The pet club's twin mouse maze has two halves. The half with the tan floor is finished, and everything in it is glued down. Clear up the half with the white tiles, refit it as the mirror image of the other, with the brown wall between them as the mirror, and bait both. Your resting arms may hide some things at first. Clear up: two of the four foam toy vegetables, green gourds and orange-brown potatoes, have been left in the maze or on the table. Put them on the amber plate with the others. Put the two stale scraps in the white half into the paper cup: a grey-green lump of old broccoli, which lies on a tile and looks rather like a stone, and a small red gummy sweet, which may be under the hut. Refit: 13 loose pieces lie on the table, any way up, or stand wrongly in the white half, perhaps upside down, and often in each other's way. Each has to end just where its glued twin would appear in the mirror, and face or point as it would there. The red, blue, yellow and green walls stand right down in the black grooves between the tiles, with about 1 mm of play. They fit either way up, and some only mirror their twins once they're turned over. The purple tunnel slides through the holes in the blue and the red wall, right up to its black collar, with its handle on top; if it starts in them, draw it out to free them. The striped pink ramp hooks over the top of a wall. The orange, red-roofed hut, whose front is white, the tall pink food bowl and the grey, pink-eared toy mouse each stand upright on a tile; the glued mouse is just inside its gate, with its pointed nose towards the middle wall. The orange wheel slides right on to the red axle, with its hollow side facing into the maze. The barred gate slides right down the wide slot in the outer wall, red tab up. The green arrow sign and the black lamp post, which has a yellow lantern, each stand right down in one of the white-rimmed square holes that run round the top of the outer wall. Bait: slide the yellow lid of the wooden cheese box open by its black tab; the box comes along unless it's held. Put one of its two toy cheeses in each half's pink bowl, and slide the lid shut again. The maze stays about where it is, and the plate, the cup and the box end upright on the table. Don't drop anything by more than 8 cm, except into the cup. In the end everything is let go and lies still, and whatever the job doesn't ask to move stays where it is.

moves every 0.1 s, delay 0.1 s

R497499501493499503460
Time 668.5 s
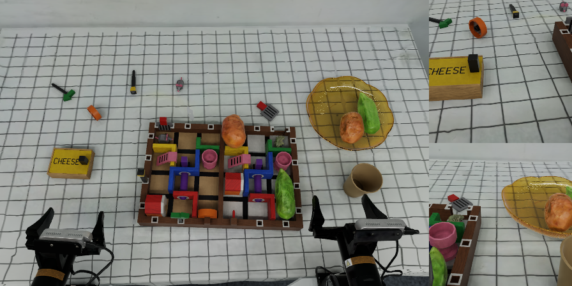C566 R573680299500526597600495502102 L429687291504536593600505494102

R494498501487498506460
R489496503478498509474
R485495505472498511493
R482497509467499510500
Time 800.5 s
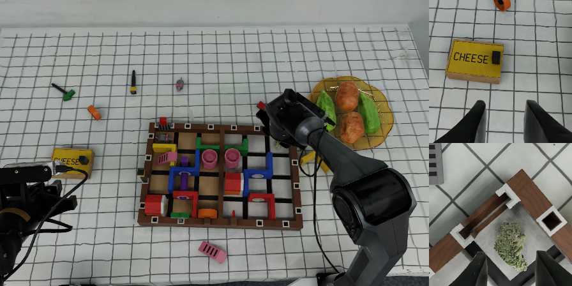C566 R549703345518597518575499434030 L423662298496573568600499508024

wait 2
R500499500500499500500
R500499500500497500500
R500500500500493500500
R500500500500489500500
R501500499500487500500
R501498499500486500500
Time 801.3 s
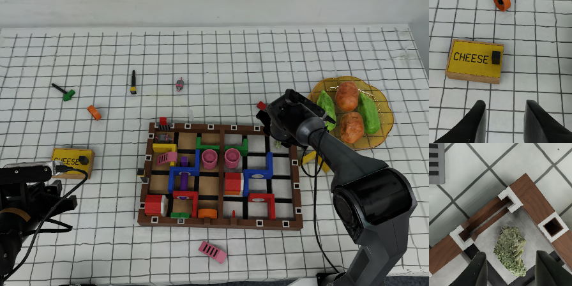C566 R549704346517597519580498440030 L423662298496573568600499508024

R500497499501486501500
R499496499501486501500
R498499499501490501500
R498502500501495501500
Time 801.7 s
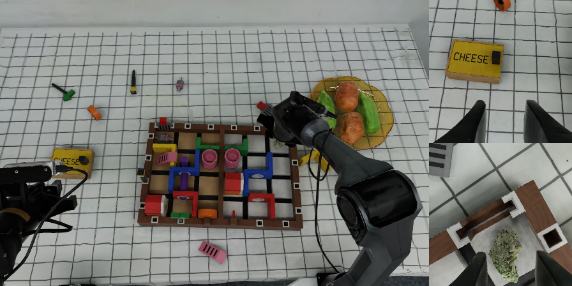C566 R550704346514597522588498452030 L423662298496573568600499508024

R498504501
R499504501
R500506501
R500509500
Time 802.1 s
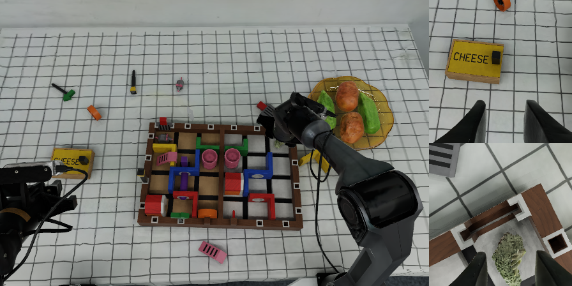C566 R550705347513596523588499453030 L423662298496573568600499508024

R500510500
R500509500
R501509500
R501509501
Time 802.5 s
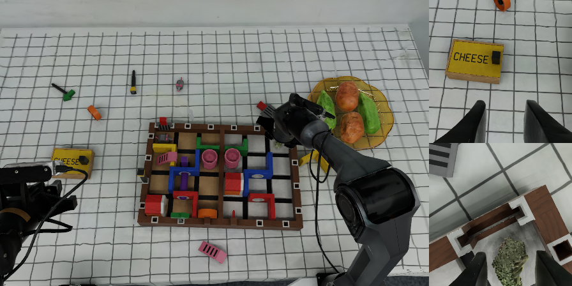C566 R550708347513597523588500453030 L423662298496573568600499508024

R501509501
R501508501
R501505500
R500503499
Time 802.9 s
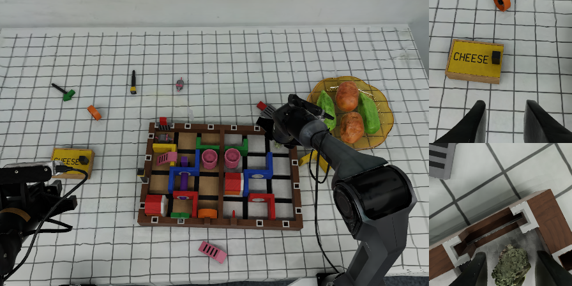C566 R550710348513597523589499454030 L423662298496573568600499508024

R500501498
R500501498
R500501498
hold
R500501499499500500470
R500500499499500500470
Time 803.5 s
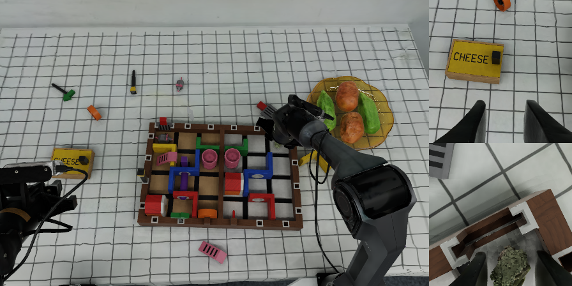C566 R550710347513597523589499454016 L423662298496573568600499508024

R500500499500500500484
R500500499500500500487
R500500499500500500487
R500500500500500500487
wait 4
R501486500
R501473499
R520461495500505500490
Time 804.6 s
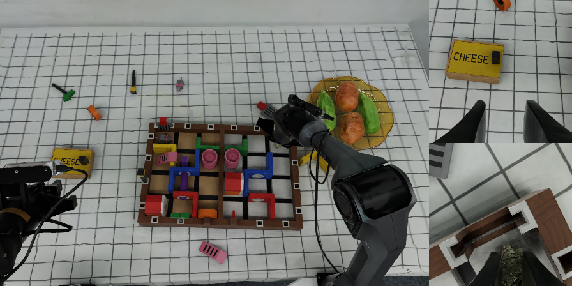C566 R551709347513597523589499454014 L423662298496573568600499508024

R538453492501510501490
R554453486501514501490
R560456480501516500490
R561461471500517500490
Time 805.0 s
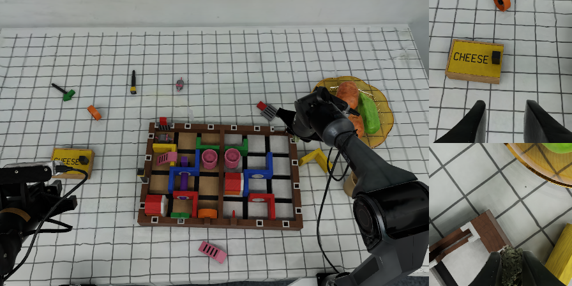C566 R568693344516596523580500440013 L423662298496573568600499508024

R560464464500517500490
R557467458500518501490
R554468454500518501490
R550476447500519501490
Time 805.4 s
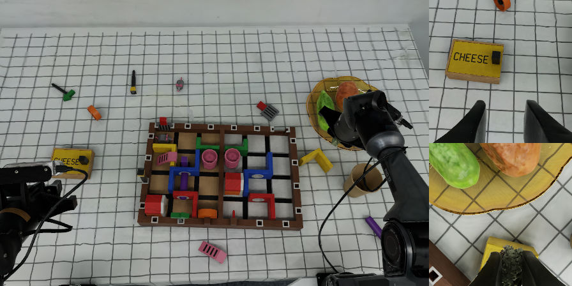C566 R589682332521596520565501424013 L423662298496573568600499508024

R548482442499520501490
R533512454498515501490
R519539469497510502490
R506548485498504502490
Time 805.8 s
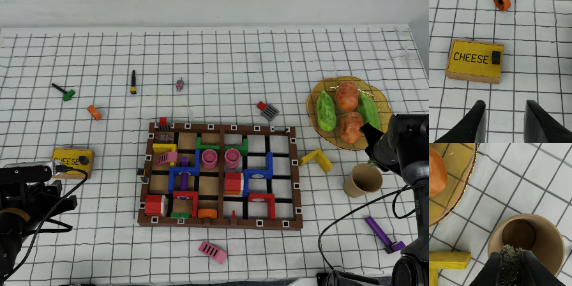C566 R599684317523597512552498415013 L423662298496573568600499508024

R502542496
R501525502
R502511503
R502502503
